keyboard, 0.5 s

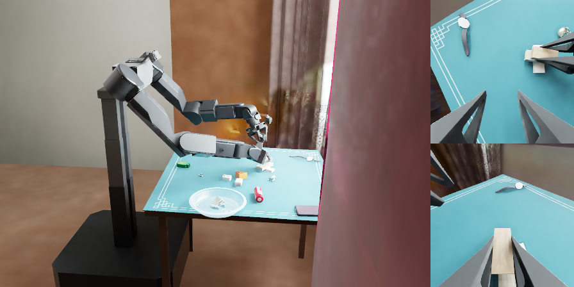R 255 761 1864, 66 49 57, 66 0 -75, 28. L 245 716 2000, 40 87 -30, -61 0 -79, 55. Camera 816, 0 34 94, 100 0 0

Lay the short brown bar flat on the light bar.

R> d1 s1 l1 z27
